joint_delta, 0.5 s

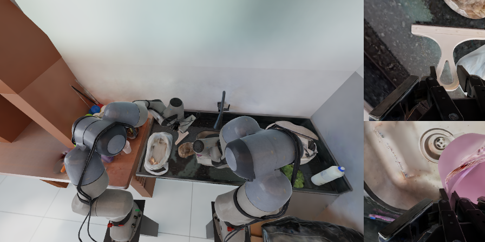R joints 5 2 10 -156 -86 152 103, 412 -244 60, 40 -37 -84, 21 93 -31, 9. L joints -2 19 -29 -119 27 143 -102, 548 12 137, 20 2 -98, -79 60 -15, 35. Camera -126 -64 1058, 63 4 -78, 3 -100 -3

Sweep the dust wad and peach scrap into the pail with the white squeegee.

R501506500507509499496491 L491414521383445519314465
